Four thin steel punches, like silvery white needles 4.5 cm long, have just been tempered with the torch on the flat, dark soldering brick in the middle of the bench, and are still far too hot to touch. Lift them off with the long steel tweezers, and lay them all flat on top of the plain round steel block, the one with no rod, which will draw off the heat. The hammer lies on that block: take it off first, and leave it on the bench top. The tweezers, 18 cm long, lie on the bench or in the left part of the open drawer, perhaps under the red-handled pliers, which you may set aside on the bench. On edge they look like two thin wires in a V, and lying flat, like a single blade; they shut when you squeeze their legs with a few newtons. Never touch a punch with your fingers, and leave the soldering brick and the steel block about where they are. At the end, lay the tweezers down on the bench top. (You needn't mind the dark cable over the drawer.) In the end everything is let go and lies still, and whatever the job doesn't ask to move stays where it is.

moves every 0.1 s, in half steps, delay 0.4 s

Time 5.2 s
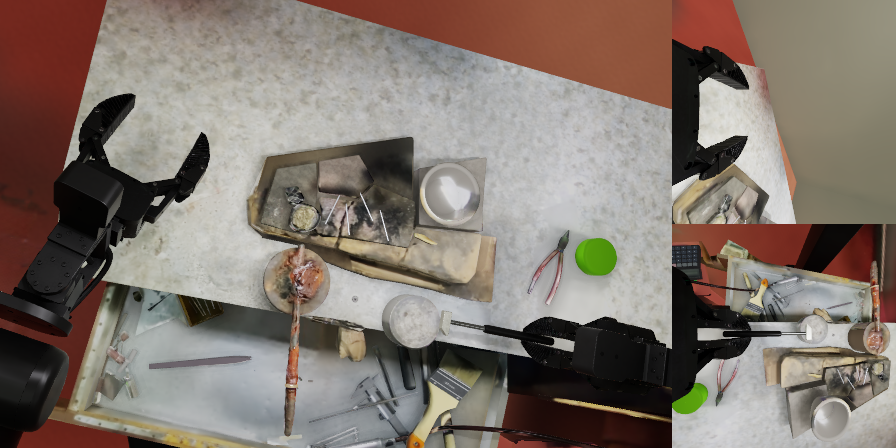C577 R606668228474597505519500598012e627596140 L478659299539538584589510455084e421647171

R536554499499498498490 L511518379490514514489
R512546498 L511518379490514514484
R503532497 L513516380490514514489
R498514501499500503522 L512516378490514514484
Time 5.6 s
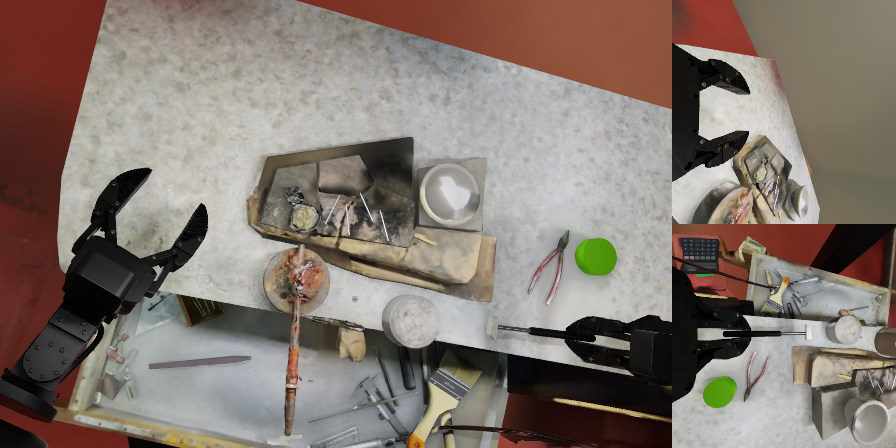C577 R626674228474597504514500599012e628594142 L480662275542547578583516446067e409638157

R498504501498500501522 L514516377488514513489
R501458502500498500518 L515526384486518514486
R499418503502498499507 L515536392486520514491
R500438511 L517562415482526515492
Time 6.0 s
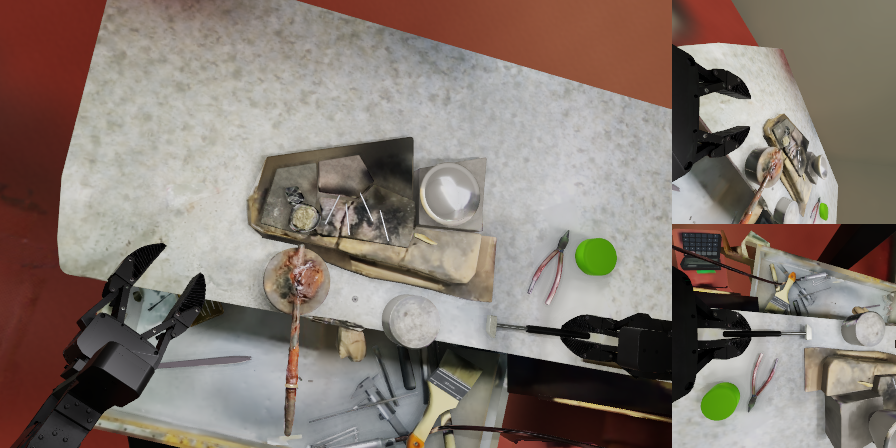C577 R629682227474597503513500599012e629592145 L482665252543555571575522438050e399624147

R499478509 L524582433478530517500
L523596459479534518500
L528602471479538518500
L526606478481538518500
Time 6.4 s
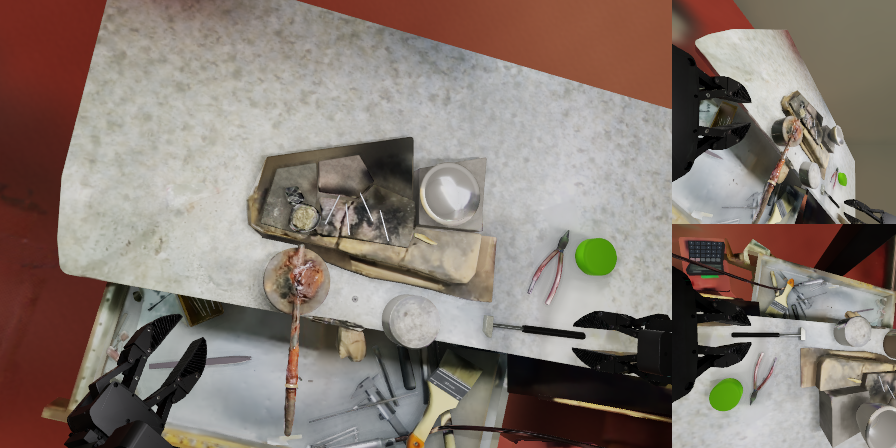C577 R629673227474597502512501599031e629593144 L484671231545566560564523427036e390614147

L528606477481538518500
L524606474479538518500
L524604478479536518500
L520590484484530514500
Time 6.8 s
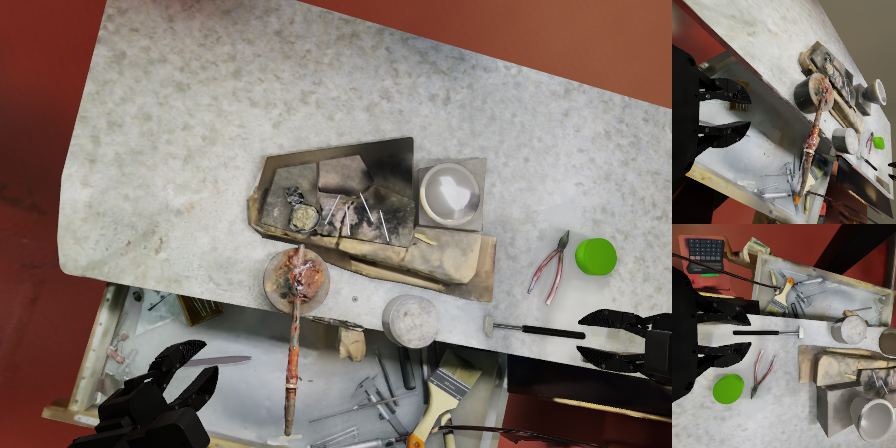C577 R629672228475597503512500599031e629593143 L489692221548580536541516410033e390623162

L519574487488526513500
L511540494492516507500
L505512502
hold
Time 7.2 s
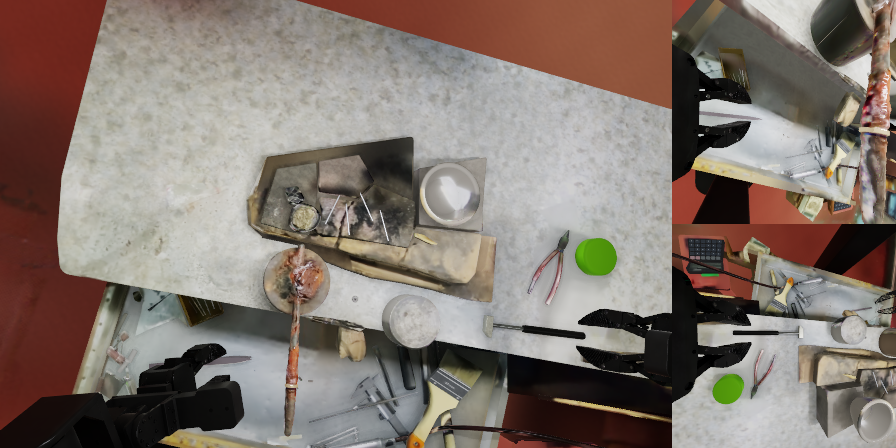C577 R629672228474597503512500599031e629593143 L494713214544589510515504401033e395633180

hold
hold
hold
hold
